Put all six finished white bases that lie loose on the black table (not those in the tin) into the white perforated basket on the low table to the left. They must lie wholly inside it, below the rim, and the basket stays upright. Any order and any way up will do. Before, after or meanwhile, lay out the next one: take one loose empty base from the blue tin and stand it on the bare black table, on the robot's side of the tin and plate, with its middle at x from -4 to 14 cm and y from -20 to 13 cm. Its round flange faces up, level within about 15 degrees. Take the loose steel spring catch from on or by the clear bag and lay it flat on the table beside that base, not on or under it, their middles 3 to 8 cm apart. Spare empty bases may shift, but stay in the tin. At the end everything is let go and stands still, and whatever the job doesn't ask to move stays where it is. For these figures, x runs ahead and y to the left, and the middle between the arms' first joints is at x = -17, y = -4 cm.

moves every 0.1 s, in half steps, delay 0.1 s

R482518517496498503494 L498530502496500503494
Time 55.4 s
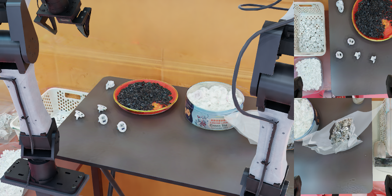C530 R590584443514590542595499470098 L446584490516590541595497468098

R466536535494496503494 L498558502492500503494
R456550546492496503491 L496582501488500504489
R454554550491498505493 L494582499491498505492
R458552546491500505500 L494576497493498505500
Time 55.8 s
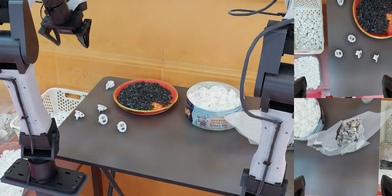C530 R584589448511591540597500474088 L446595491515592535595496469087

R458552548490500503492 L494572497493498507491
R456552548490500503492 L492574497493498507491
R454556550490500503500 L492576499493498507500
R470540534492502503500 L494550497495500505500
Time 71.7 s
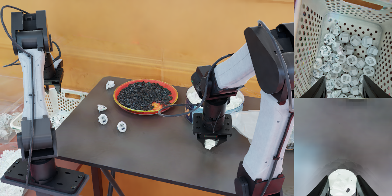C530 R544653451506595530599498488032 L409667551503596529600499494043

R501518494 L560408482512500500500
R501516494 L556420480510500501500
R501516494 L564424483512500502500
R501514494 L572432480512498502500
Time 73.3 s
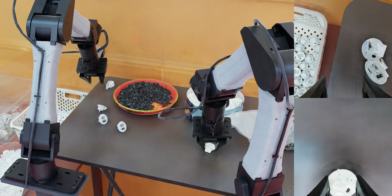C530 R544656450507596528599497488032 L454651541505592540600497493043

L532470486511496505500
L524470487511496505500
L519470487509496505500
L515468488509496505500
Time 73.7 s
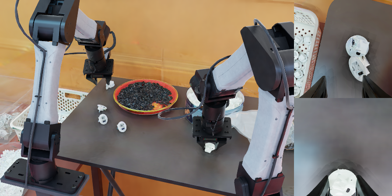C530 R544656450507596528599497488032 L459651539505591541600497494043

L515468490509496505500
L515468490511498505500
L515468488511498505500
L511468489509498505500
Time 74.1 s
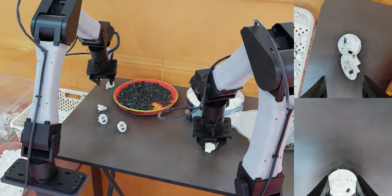C530 R544656450507596528599497488032 L462651538504591541600497495043

L505468491509498505500
L499468494509498505500
L497470494509498505500
L499470494509500505500
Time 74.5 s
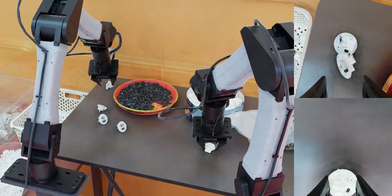C530 R544656450507596528599497488032 L463651538504591542600498495043

L499470494509500505500
L499472496508500503500
L500484498
L498498498
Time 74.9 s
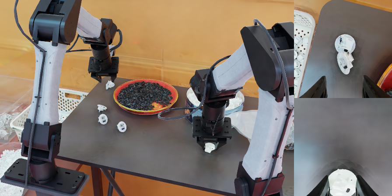C530 R544656450507596528599497488032 L463647538503589545600499496043

L500504498
L500504498
hold
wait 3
R500500500500500500514 L503522510498506500500
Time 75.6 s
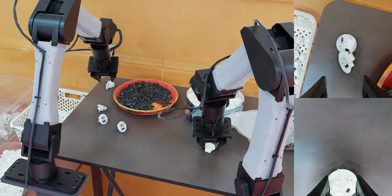C530 R544656450507596528599497488032 L463647537502589546600500496043

R500500500500500500514 L507544519498510500500
R500498500502500500510 L507558521496514501500
R498494502 L504572518492514503500
R498494502 L504564514492514501500
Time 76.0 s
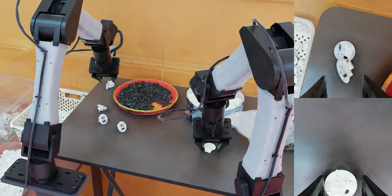C530 R545657450508596527599495488045 L464650540503588548600500493043

R498494500 L504550516494512499500
R498490500 L506536511494510499500
R498484500 L503528510496508499500
R498478498 L502518512498506498500
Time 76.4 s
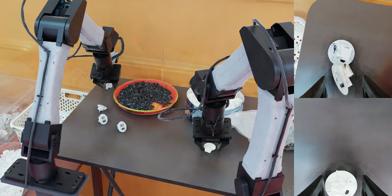C530 R544656451508596528599496488045 L464655541504589546599502489043

R498474498 L502514512
R497466504 L501516508
R495458511 L501516508
R492448517506500503500 L499514508
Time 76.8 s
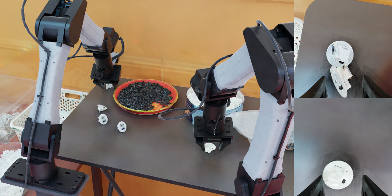C530 R545654448508596526599495488045 L465656541505589546599501487043

R492442519506500503500 L499508508
R509428523505502505500 L499504506
R524416529503506506500
R518432530505504505500
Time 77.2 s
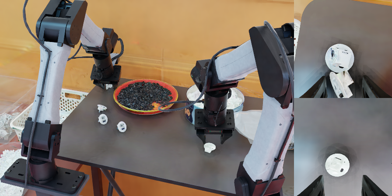C530 R546647448509597524599494487045 L465657542506589545599500486043

R531438534505504507495
R546444528501504506495
R551442532501504506500
R555450537501502506500
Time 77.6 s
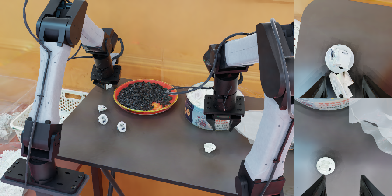C530 R553639451509597523598495481041 L465657542506589545599500486043

R564462538499502506500
R553476531497500506500
R556488529495498507494
R563494530495500507494
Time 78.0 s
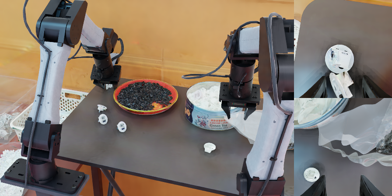C530 R563633456509597522597496476039 L465657542506589545599500486043

R563494530497500506500
R565496532497500506500
R569496533497500506500
R565496532497500506500
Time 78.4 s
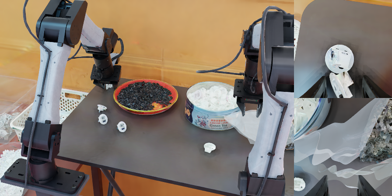C530 R574634460509598519596497473035 L465657542506589545599500486043

R563498530497498506495
R559496531497498506495
R556496529499500506500
R539496521499498506500
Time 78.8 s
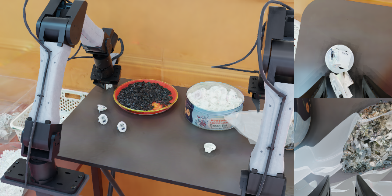C530 R584634464509598517595497470031 L465657542506589545599500486043

R531496518499498506500
R529496518501498506500
R531498518501500506500
R528498514501500506500
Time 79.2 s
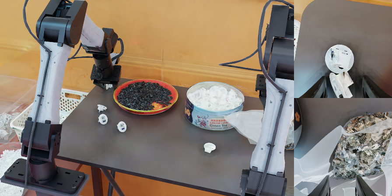C530 R589634466508598515595497469031 L465657542506589545599500486043

R524498513501500506500
R522496513501500506500
R522498513499500506500
R522498513
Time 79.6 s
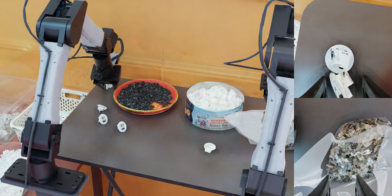C530 R592634467508599515595497468031 L465657542506589545599500486043

R517498510
R513498508
R509496507
R507498507
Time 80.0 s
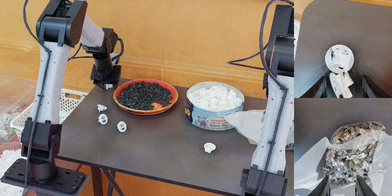C530 R594634468508599514595497468031 L465657542506589545599500486043

R507498505
R507498507
R505498505
R503500504
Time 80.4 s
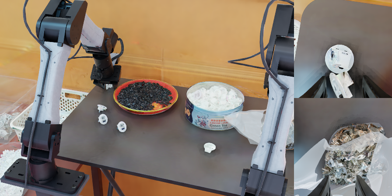C530 R595634468506599514595499468031 L465657542506589545599500486043

hold
hold
hold
hold
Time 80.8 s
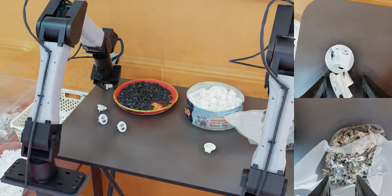C530 R595634469505599515595500469031 L465657542506589545599500486043

R506508513 L500500498498500500464
R514518526500504500500 L500502498498500500464
R516528530 L499502496498500500482
R514532528 L499498496498500500482
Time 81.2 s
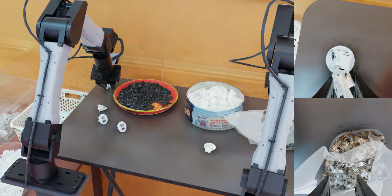C530 R596635470505599514595500469031 L465657543506589546599501486025

R511528521502506500500 L499494496498500500482
R508524513504506497500 L499488496
R505522507504504497500 L499480496
R500524500 L500472498
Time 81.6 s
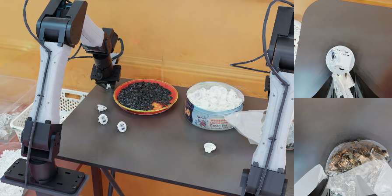C530 R598640475505599515595500468031 L465657543506589545599501486025

R497530490 L500460500
R494536485494504503500 L503450504
R494536483492504503500 L503438506
R494534483494504503500 L506424511508500497490
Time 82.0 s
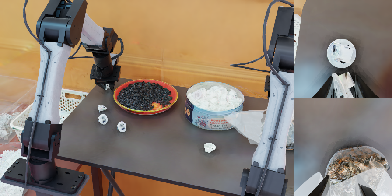C530 R598641476506598517595500468031 L464657540504591541599501486025

R494532485494504503500 L483408520510498497490
R494530485494504503500 L458394530509498495490
R494526485494504503500 L462398529511498494490
R494524485494504503500 L454410532514500496490
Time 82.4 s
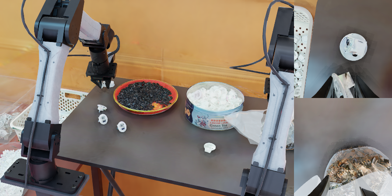C530 R598642476506598517595500468031 L459654540503593536599501489025

R494524485494504503500 L449424527514504496490
R494524485494504503500 L437432527512506496490
R494522485496504503500 L449436525512504496490
R496516486 L449444525510506497490
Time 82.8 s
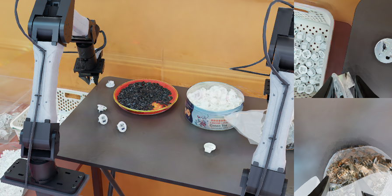C530 R598644475506599516595500468031 L447652543502594535600501492025

R497510490 L449458523508506497490
R497510490 L441472524506506497490
R497510490 L452478520504506499490
R497510490 L456492516502506500490
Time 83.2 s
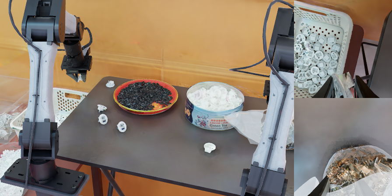C530 R598644475506598516594500467031 L436651545502594534600500494025

R497510490 L458500520502506500490
R497510490 L450508521502506498490
R497510490 L458498520
R497510490 L466506519504504499490
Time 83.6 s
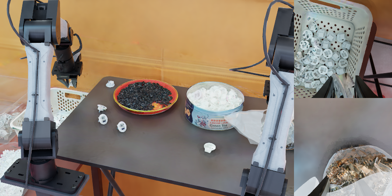C530 R598644475506598517594500467031 L427659545502595530600500494025

R497510490 L475512524504504499490
R497510490 L475524526504504499490
R497510490 L473536524504504499490
R497510490 L477538525504502499490
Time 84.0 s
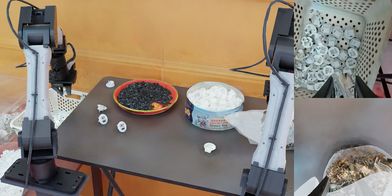C530 R598644475506598517594500467031 L421668545502597525600499495025

R497510490 L485532526506502501490
R497510490 L492534527506502501490
R497510490 L494536527506502501490
R497510490 L491530525506502501490
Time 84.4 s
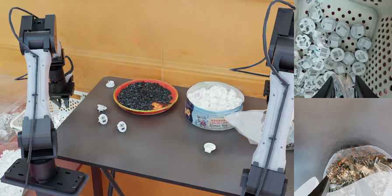C530 R598644475506598517594500467031 L419680545502597522600499496025

R497510490 L491534523504502501490
R497510490 L490528528506502501490
R497510490 L492524531508502503490
R497510490 L494514529508502503490
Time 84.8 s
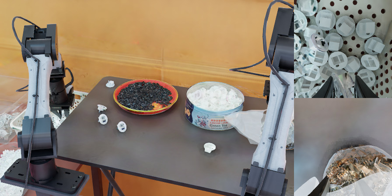C530 R598644475506598517594500467031 L417694544502598519600498497025

R497510490 L494504529508502503490
R497510490 L494494533510502503490
R497510490 L494490533510502503490
R497510490 L494484533510502503490
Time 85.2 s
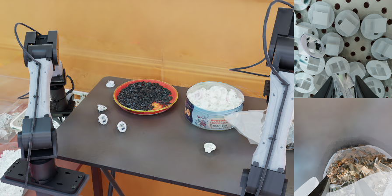C530 R598644475506598517594500467031 L417701544502598518600498497025

R497510490 L494482531510502503490
R497510490 L494482531510502503490
R497510490 L494482531510502503490
R497510490 L494484531510502503490
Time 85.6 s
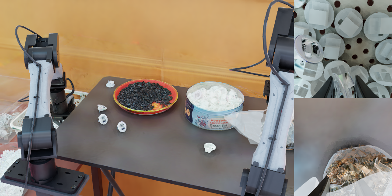C530 R598644475506598517594500467031 L417704544502598517600498497025

R497510490 L494478531510502503490
R497510490 L496476529510502503490
R497510490 L495476525508502503490
R497510490 L497476525508502503490
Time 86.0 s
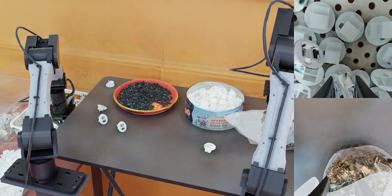C530 R598644475506598517594500467031 L417705545502598519600498497025

R497510490 L497476523508502503490
R497510490 L497476523508502503490
R497510490 L497476521506502503490
R497510490 L496478519
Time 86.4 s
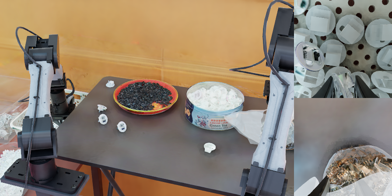C530 R598644475506598517594500467031 L417705546502598520600499497025

R497510490 L498478516
R497510490 L499482510
R497510490 L501484506
R497510490 L501484506
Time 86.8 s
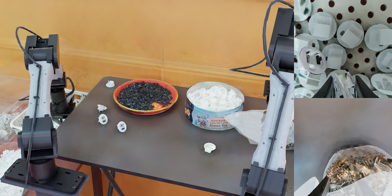C530 R598644475506598517594500467031 L417704547502598521600499496025

R497510490 L501484506
R497510490 L501486506
R497510490 L501486506
R497510490 L499486506
R497510490 L499488504
R497510490 L500492502
R497510490
R497510490 L499504496
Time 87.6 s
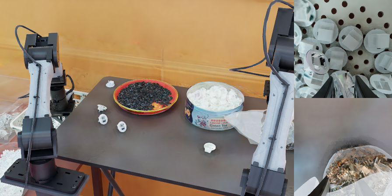C530 R598644475506598517594500467031 L416702548501597523600500496025

R497510490 L499504496
R497510490 L501504496
R497510490 L502504498
R497510490 L500504498
R497510490 L500504498
R497510490 L500504498
R497510490 L500504498
R497510490 L502504498
R497506490 L502504498500500498514
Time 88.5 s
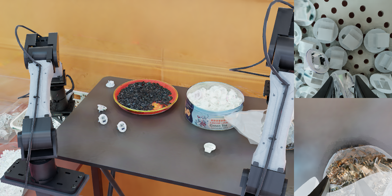C530 R598644475506598517594500467031 L416701548501597522600500496025

R497504490 L500504498500500498513
R497504490 L502474498500500500510
R497504490 L504446497
R497504490496500501494 L504418501504500499500
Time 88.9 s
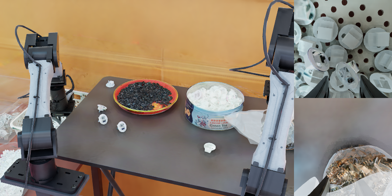C530 R598644475506598517594500467031 L417701547502598521600499496037

R497504490496500501494 L503398510510500501500
R497504490496500501494 L505396507512500500505
R499504492 L508404499512500498505
R499504492 L507442493506498497500
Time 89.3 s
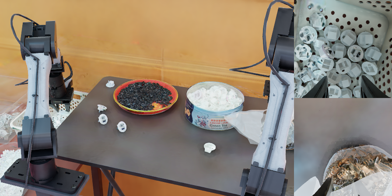C530 R598644475506598517594500467023 L416685549501596526600500496040

R499502494498500500495 L511444492506498497500
R499502496498500500495 L513440490506500497500
R499504496 L513446490
R500504498 L518430498510500497507
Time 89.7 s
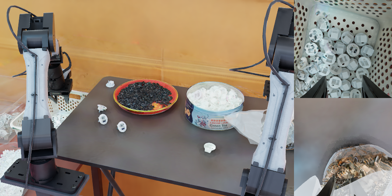C530 R598644475506598517594500467018 L416677548500596529600501496041

L526426497512500496507
L527440492507500495500
R500502498498500500494 L538438495509500495500
R500502498498500500494 L547438492509498495500
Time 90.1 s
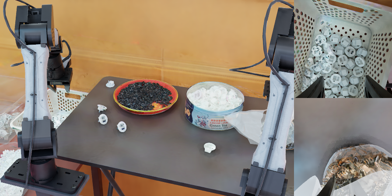C530 R598644475505598517594500467017 L418663549500593536600502496048

L545452490507498495500
L555450491509498495505
L561454486511498494505
R500504500 L561460486510498497500
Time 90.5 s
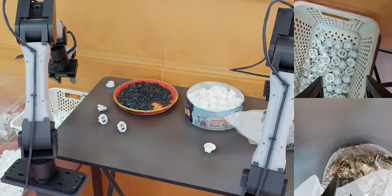C530 R598644475505599516594500467012 L425654548501592540600501495051

L571464490514496496500
L578472492514496496500
L583482487512494496500
R500504500500500500494 L585490487512494496500
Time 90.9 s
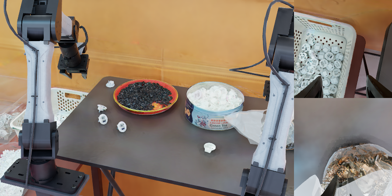C530 R598644475505599516594500467012 L437648547503588547600500493052

R500504500500500500494 L583496485512492498500
L575500486510492499500
L551502487506492499500
R500504500500500500490 L539502491506492499500
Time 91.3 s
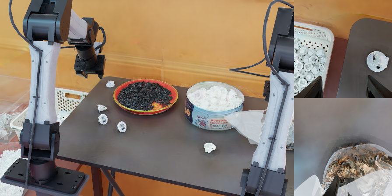C530 R598644475505599516594500467010 L451647545504586551600500492052

R500504500500500500490 L531500494508492499500
R500504500498500500491 L535500493508492499500
L533500494506494497500
L527498494506494497500
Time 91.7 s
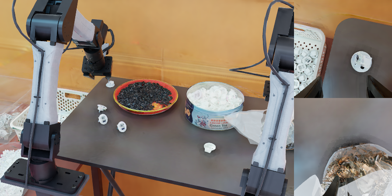C530 R598644475505599516594500467010 L458648544503584554600500493052

L522498495506494499500
L519500493504496499500
L520500495
L518498496504496499500
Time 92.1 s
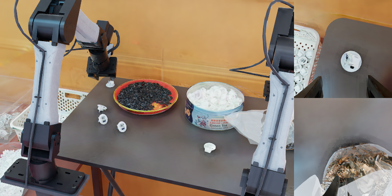C530 R598644475505599516594500467010 L461648543503584555600500494052

L518498496506496499500
L514500498506496497500
L508500497
hold
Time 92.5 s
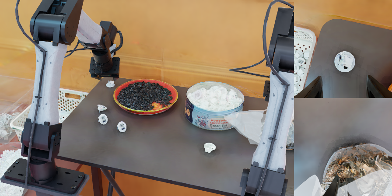C530 R598644475505599516594500467010 L464648543503583556600500494052

hold
hold
hold
hold
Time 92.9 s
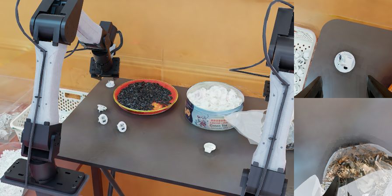C530 R598644475505599516594500467010 L464648543503582557600500495052

hold
hold
hold
hold
